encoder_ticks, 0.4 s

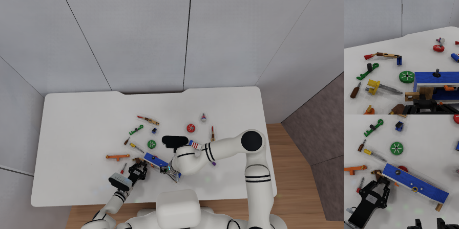R joints 102 83 21 99 97 -55 -79, 227 32 198, 0 17 -98, -1 -98 -17, 30. L joints 21 -102 -48 -79 3 -17 162, 284 160 39, 75 -43 -50, -49 -87 1, 24. Camera 68 22 1350, 34 -1 -94, -3 -100 0
3205,2993,2282,3175,3149,1423,1151,30,2283,883,1505,1146,2084,1856,3886,24

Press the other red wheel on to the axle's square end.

3198,3001,2257,3168,3108,1432,1171,61,2282,883,1505,1147,2084,1856,3886,7
